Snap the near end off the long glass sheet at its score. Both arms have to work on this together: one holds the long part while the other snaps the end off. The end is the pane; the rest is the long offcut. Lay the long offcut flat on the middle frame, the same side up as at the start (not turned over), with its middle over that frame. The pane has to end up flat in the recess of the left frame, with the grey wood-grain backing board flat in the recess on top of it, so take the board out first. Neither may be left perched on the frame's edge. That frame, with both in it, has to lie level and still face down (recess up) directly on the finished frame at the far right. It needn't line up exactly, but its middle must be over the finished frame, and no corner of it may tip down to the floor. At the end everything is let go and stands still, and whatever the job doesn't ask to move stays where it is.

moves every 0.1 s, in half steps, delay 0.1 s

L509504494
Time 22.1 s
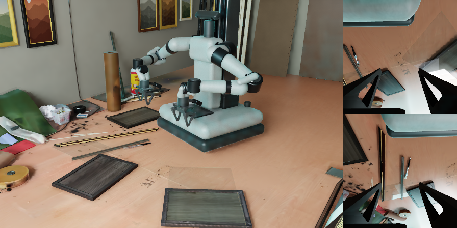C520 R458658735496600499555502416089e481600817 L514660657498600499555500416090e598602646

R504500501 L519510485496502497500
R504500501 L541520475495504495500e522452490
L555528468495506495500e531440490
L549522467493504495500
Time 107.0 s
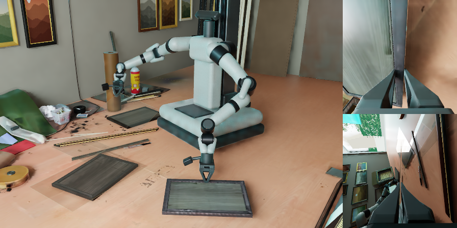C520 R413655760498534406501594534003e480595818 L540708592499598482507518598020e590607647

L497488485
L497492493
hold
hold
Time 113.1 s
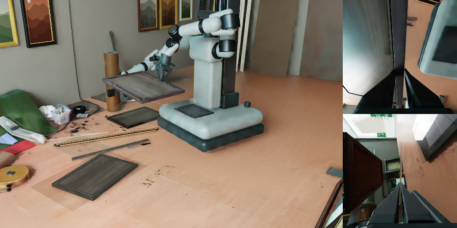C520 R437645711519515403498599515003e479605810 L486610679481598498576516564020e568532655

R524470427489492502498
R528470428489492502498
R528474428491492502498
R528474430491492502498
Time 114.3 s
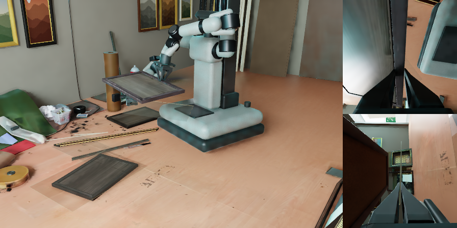C520 R454636674533500406498600499003e477617788 L486610679481598498576516564020e568532655

R530480430494494501498
R532486431495496503498
R534490431
R535492433498498502498
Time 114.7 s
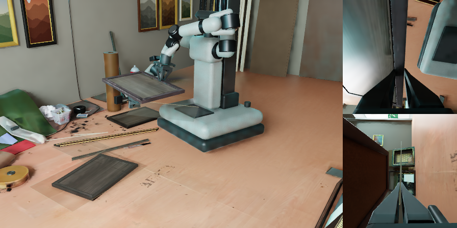C520 R461635660535497407498600497003e478620778 L486610679481598498576516564020e568532655

R537494434
R536494431
R537494436
R524492458
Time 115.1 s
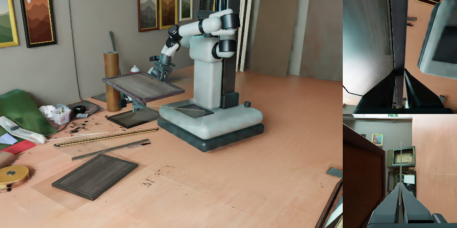C520 R468636649536497407499600496003e479622770 L486610679481598498576516564020e568532655

R517492465
R515496466
R517492465
R520490469
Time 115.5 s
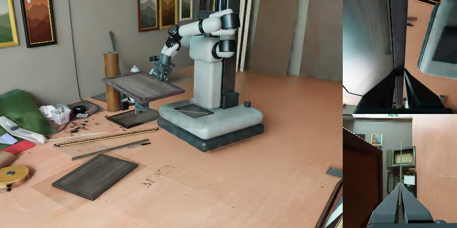C520 R470637644536497407499600496003e480622766 L486610679481598498576516564020e568532655

R513492474
R510492478
R510492481
R511492484
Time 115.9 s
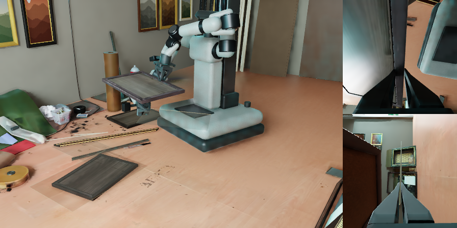C520 R472637641536497407499600496003e481623763 L486610679481598498576516564020e568532655

R509492483
R507494483
R509494483
R507492487
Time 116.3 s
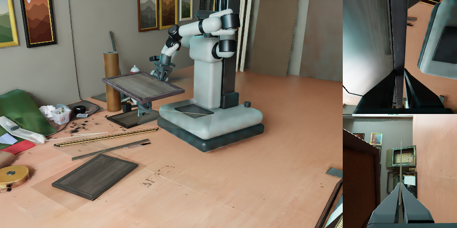C520 R473637639536497407499600496003e481623762 L486610679481598498576516564020e568532655

R504490489
R503490493
R503490493
R503488493
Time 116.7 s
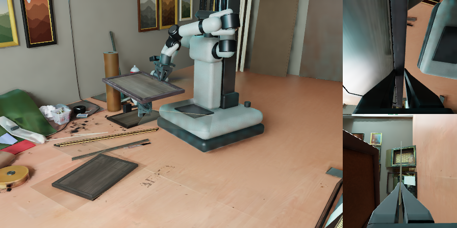C520 R473637638536497407499600496003e481623761 L486610679481598498576516564020e568532655

R503490493
R503490494
R501494496
R500498498
R506490491
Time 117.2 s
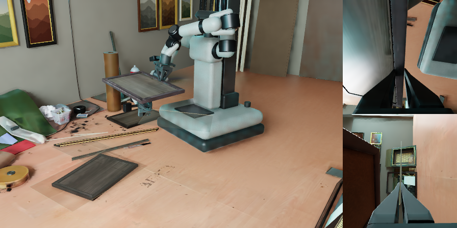C520 R474636638536497407498600496003e481622760 L486610679481598498576516564020e568532655

R512486482
R520472469
R526458462
R518452471
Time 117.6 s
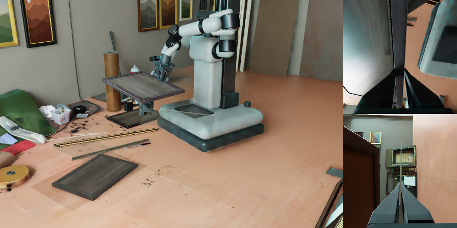C520 R477633633536498407497600497003e482622758 L486610679481598498576516564020e568532655

R511452484
R505458493
R501464496
R503464496
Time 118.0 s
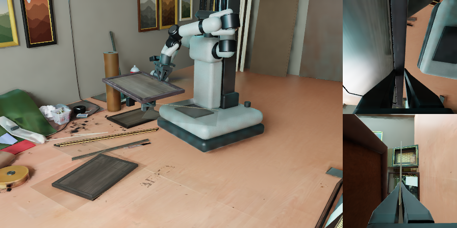C520 R479624630536498407498600497003e481621755 L486610679481598498576516564020e568532655

R503464496
R502470498
R502472498e485482503
R502480498e485484503
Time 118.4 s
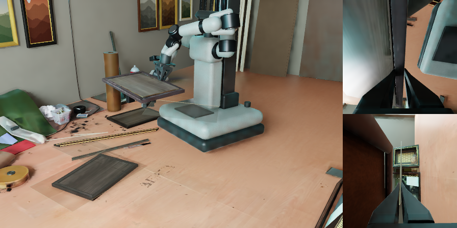C520 R479621630536498407498600497003e481620755 L486610679481598498576516563020e568532655

R496486501
R496490501
R496490499
R498488500
R498488500
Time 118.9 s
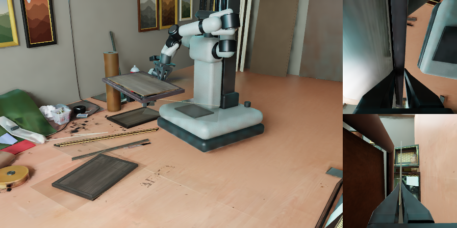C520 R480621630537498407497600497003e480619756 L486610679481598498576516563020e568532655

R498490500
R498492500
R498494500
R498496502
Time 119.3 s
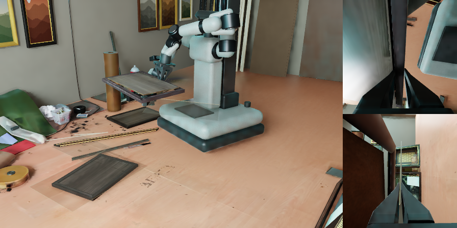C520 R479620630536497407498600496003e479619756 L486610679481598498576516563020e568532655

hold
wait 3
R503500494
R508502491
R518504479
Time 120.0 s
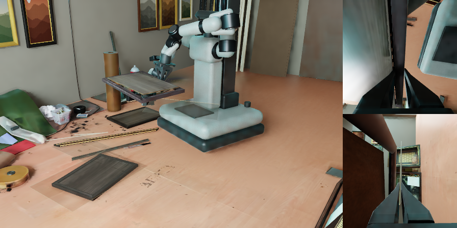C520 R480619629537497407498600496003e480619755 L486610679481598498576516563020e568532655

R524508470
R529510465
R535510464
R533508464e504486470
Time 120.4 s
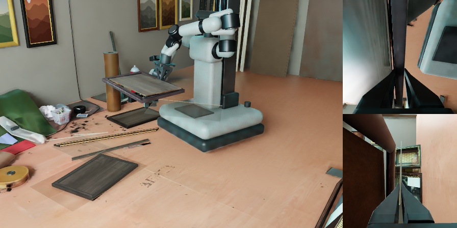C520 R485620623536497407498600496003e481618750 L486610679481598498576516564020e568532655

R531508463e502484470
R527506466
R527504466
R525512474
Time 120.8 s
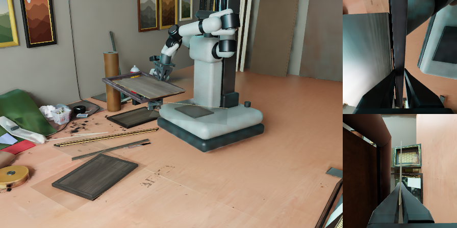C520 R489621617536497407498600496003e482616746 L486610679481598498576516564020e568532655

R520518481
R510534492
R504546499
R503558507
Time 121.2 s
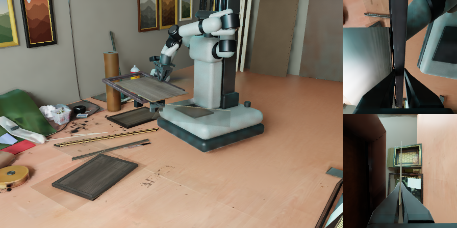C520 R490624615536495407497600494003e483616743 L486610679481598498575516564020e568532655

R502566511
R504552509
R501548516
R500544522
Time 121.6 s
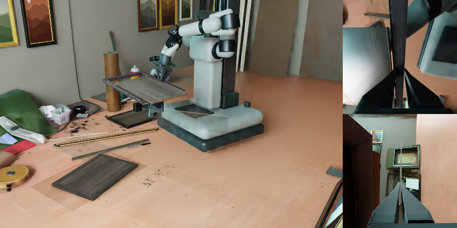C520 R489629616536495407496600494003e483616744 L486610679481598498575516564020e568532655

R497548526
R498546522
R503538517
R503532515
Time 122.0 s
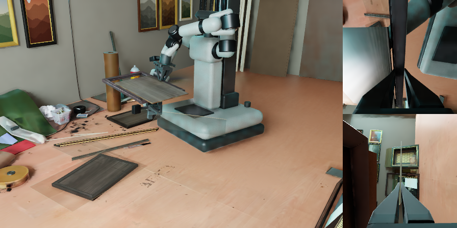C520 R487633619536496407496600494003e482617746 L486610679481598498575516564020e568532655

R501532515
R501532515
R501528515
R501528515
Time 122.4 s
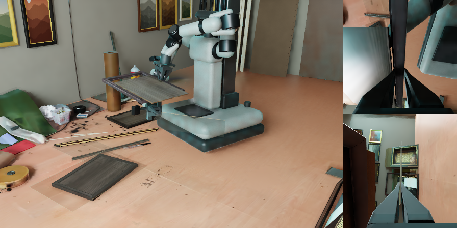C520 R486634621536496407496600494003e482617747 L486610679481598498575516564020e568532655

R501526515
R504524511
R505522507
R507520505
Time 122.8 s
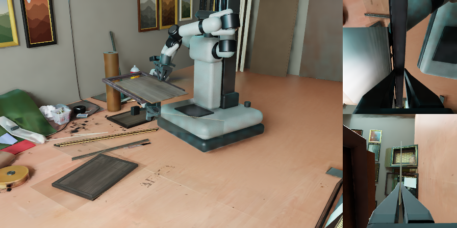C520 R485635622536496407496600494003e482618748 L486610679481598498575516564020e568532655

R507522505
R507522505
R507522505
R506518503
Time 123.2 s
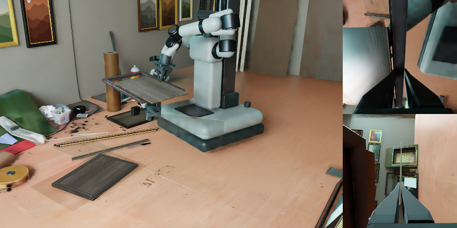C520 R486637622536496407497600495003e482618749 L486610679481598498575516564020e568532655

R504512503
R502508500
R502504500
hold
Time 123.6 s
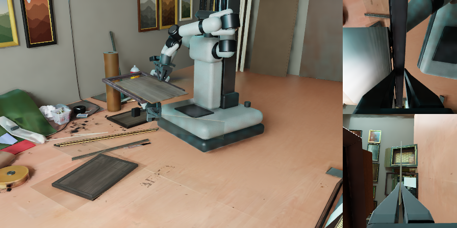C520 R486638622536497407497600495003e482619750 L486610679481598498575516564020e568532655

hold
R496502509
R490500520
R476496542
R462492558
R465496544
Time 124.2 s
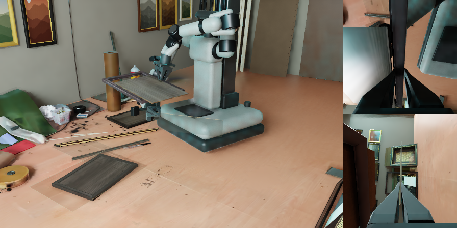C520 R483637629537496407497600495003e481619755 L486610679481598498575516564020e568532655

R465498546
R469492555
R459488563
R451494564
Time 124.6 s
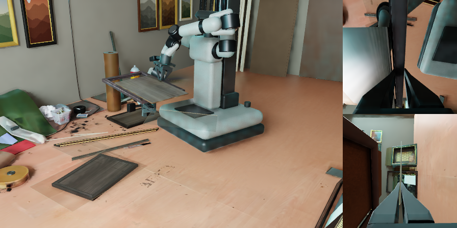C520 R476636639537497407497600495003e478618764 L486610679481598498575516564020e568532655

R455494565
R459490563
R459490563
R459492565
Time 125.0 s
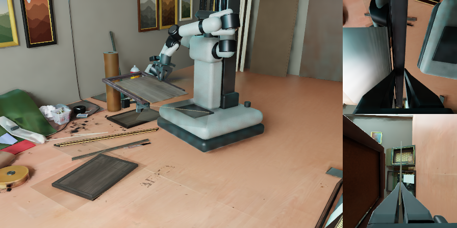C520 R467635653537498407497600496003e475615776 L486610679481598498575516564020e568532655

R461496566500502500498
R461500566504506499498
R463502566504506499498
R463506564504506501498e504492552
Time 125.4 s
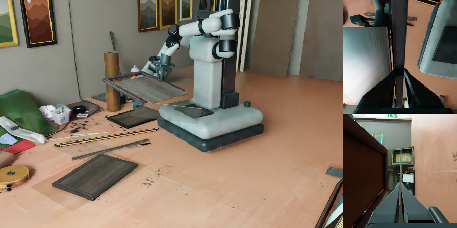C520 R461635664534500406497600499003e474613785 L486610679481598498575516564020e568532655

R463510566506508501498e506492552
R467510567506508499498
R469514567508506500498
R462512568508508502498
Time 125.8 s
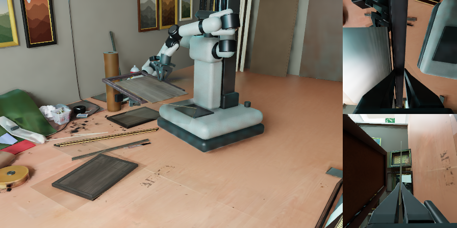C520 R455638677530505405496600504003e475610794 L486610679481598498575516564020e568532655

R465506567504508501498
R467506565504508499498
R467510567506508499498
R467508567506506501498
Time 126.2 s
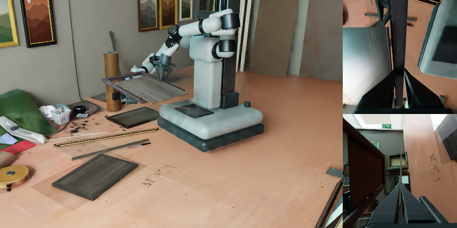C520 R448641690524509403496600509003e476605803 L486610679481598498575516564020e568532655

R465506565506506501498
R465506565506508499498
R464510569506508499498
R465510567506508501498
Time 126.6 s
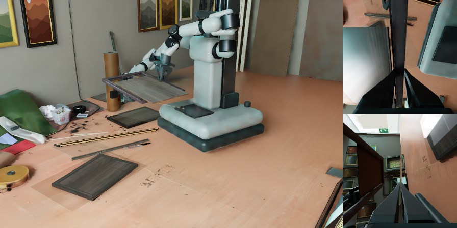C520 R442643703520514403497599513003e476599809 L486610679481598498575516564020e568532655

R462512568506508501498
R462512570508508502498
R462512570508508502498
R462512570508508502498
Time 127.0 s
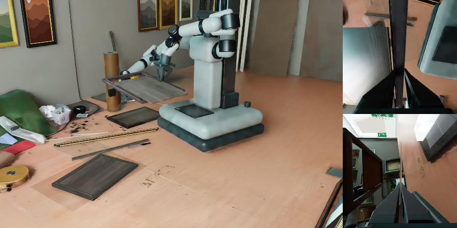C520 R435646716515518403497598518003e477594814 L486610679481598498575516564020e568532655

R462512570508508502498
R462512568508508502498
R464512569508508500498
R462510570508508502498
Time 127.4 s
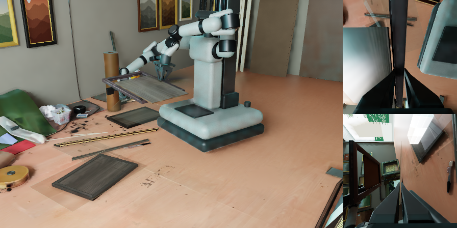C520 R429649728511523403498597523003e478590816 L486610679481598498575516564020e568532655

R462508568508508502498
R462508568508508502498
R462508568506508501498
R462508568506508501498
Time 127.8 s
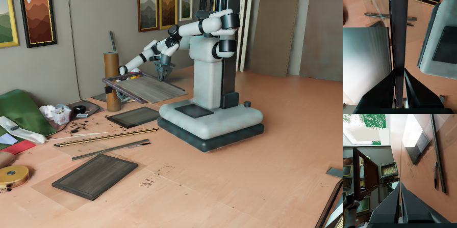C520 R422652743505528404499596528003e478588818 L486610679481598498575516564020e568532655

R466508563508508502498
R470506551506506501498
R474500542504504503498
R477498534502504502498e494492497
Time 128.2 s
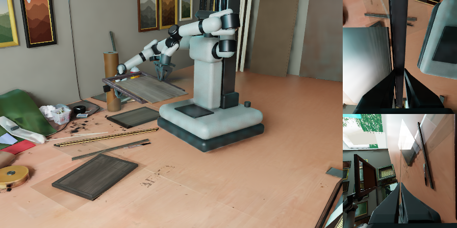C520 R417654753501533406500594533003e478588818 L486610679481598498575516564020e568532655

R483496523500504502498
R484494519
R479484514501502504498
R480482510
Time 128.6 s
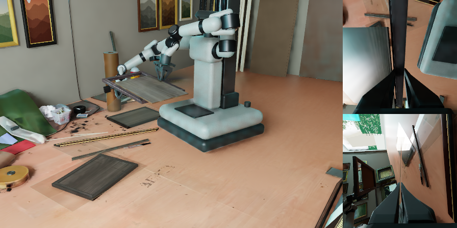C520 R417657757501534406502594534003e478589817 L486610679481598498575516564020e568532655

R480482510
R480482510501502504498
R480482506
R480482508
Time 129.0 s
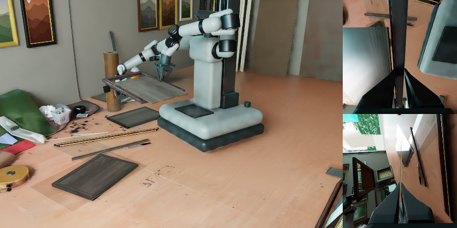C520 R416658759500535406502594535003e478589817 L486610679481598498575516564020e568532655

R480482508
R483480503
R484478499
R484478499
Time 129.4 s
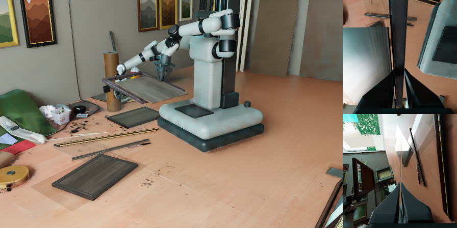C520 R415658760500535406502594535003e477590816 L486610679481598498575516564020e568532655

R484478497
R486478499
R486478499
R488482500
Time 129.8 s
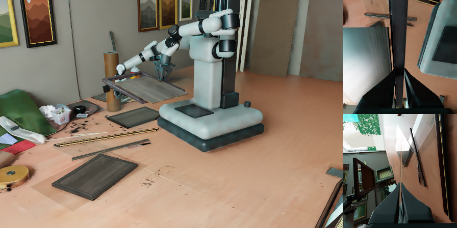C520 R414657760500534406501594534003e477589816 L486610679481598498575516564020e568532655

R492488500
R496496501
R500500502
hold
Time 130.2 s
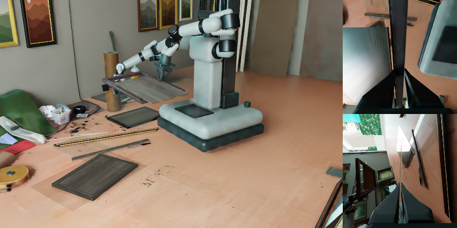C520 R413656760499534406501594534003e477589816 L486610679481598498575516564020e568533655

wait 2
L498502498e498502498
L493508493502498500490e495510493
L488520488504496503490e493524482
L486536477506494503490e491538474
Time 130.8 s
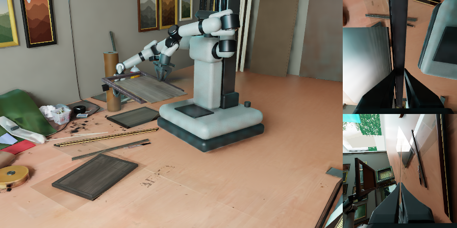C520 R413656760499534406501594534003e477589816 L484612678480598499575516564020e566536653

L482550466505490505490e490552468
L479560459507486505490e489564463
L481572452507484505490e493574462
L488588447507482503490e495584462
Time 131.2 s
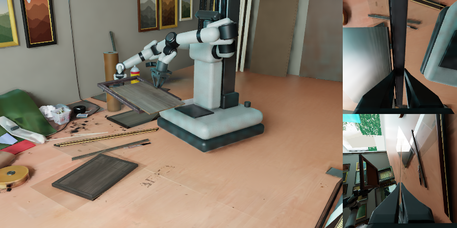C520 R413656760499534406501594534003e477589816 L479623671474597502569517570020e565549647

L496604444508480502490e501594465
L507616442506478501490e506602471
L519628443504476499490e513606476
L533638447503474496490e518608483
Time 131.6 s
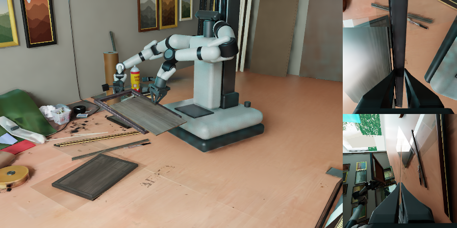C520 R413656760499534406501594534003e477589816 L479645659472596500557517580020e566568642

L548646452502474492490e524610490
L563650459500476490490e531608498
L580652466498476487490e539602508
L595650473497476485490e544596513
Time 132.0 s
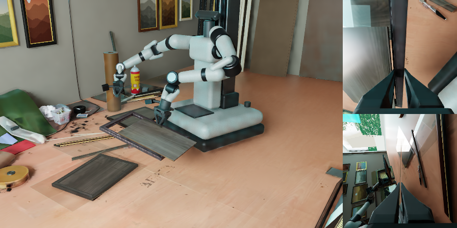C520 R413656760499534406501594534003e477589816 L489672651476597495544516589020e572588642

L603644483497480485490e545588519
L605632492495482483490e546578523
L606618500495484483490e544568525
L599602507495488485490e542558526
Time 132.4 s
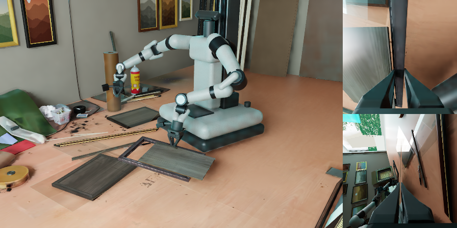C520 R413656760499534406501594534003e477589816 L506694648485598489534515593021e579601645

L593586512494492487490e538546526
L582568510496492487490e533536521
L564548508496494489490e525524517
L538526503497498493490e514514511
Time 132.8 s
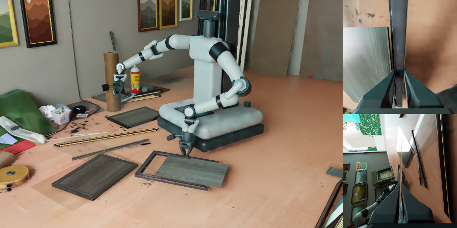C520 R413656760499534406501594534003e477589816 L521709649494599486531516594020e585609649

L518510503e507506503
L508502502
L507502505
L507502505
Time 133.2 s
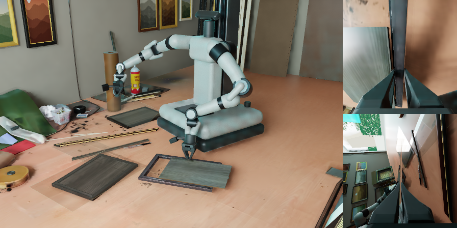C520 R413656760499534406501594534003e477589816 L522709649494599485531516594020e586610650

L507502505
L507502505
L506502503
L504502503
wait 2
